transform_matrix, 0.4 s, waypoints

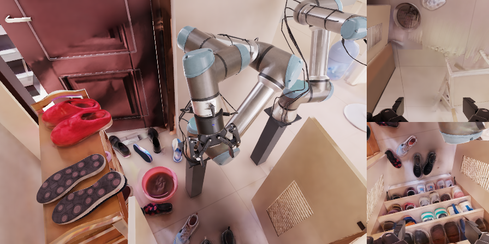R 281 -408 975, 43 5 -90, 18 97 14, 87. L 381 358 989, 48 -1 -88, -1 100 -1, 88. Camera 516 -635 1522, -58 28 -76, 43 90 0
right matrix: -0.884 0.180 0.431 0.281 0.222 0.974 0.049 -0.408 -0.411 0.139 -0.901 0.975; gripper: 0.087
left matrix: -0.877 -0.006 0.481 0.381 -0.011 1.000 -0.007 0.358 -0.481 -0.011 -0.877 0.989; gripper: 0.088

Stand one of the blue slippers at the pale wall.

right matrix: -0.745 0.574 0.338 0.107 0.643 0.754 0.135 -0.474 -0.177 0.318 -0.931 0.919
